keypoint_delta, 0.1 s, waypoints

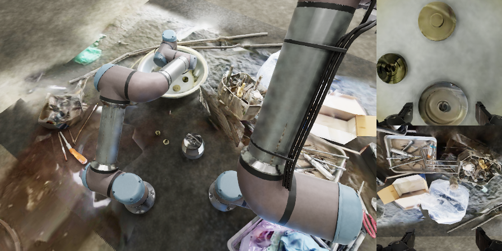R 413 328 467, 26 88 40, -82 -2 57, 87. L -119 1019 965, -1 100 9, -100 0 -9, 88. Camera 1037, -2 87 48, 100 2 0

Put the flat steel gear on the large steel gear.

L500505499523500502480499499
